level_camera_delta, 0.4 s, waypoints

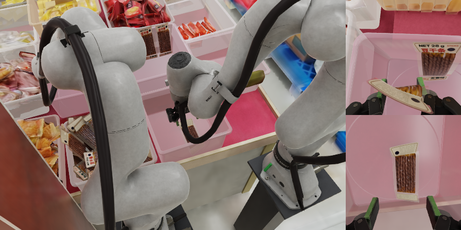R 58 972 668, 10 99 6, 94 -12 32, 76. L -455 901 917, -32 85 43, 89 12 44, 51. Camera 1113, 0 82 58, 100 0 0

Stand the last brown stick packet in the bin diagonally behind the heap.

R512509486498499495501 L482509521502500502462
